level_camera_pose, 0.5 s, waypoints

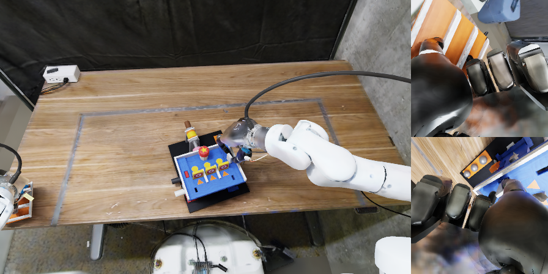R 76 683 387, 1 100 1, 50 0 -87, 18, tips -16 -152 237, -16 -178 238, 3 -143 142, 23 -147 143, 40 -148 124. L -620 818 292, -57 79 -23, -33 3 94, 46, tips -47 140 234, -48 197 234, -19 151 138, 1 153 133, 18 163 120. Camera 875, 0 83 55, 100 0 0
R519671347501600501550500413018t500500500i500500500m500500500r500500500l500500500 L345704323443579477467503594046t500500500i500500500m500500500r500500500l500500500

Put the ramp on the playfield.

R519671347503600502565500424000 L361695322449584483486511598000t500499500
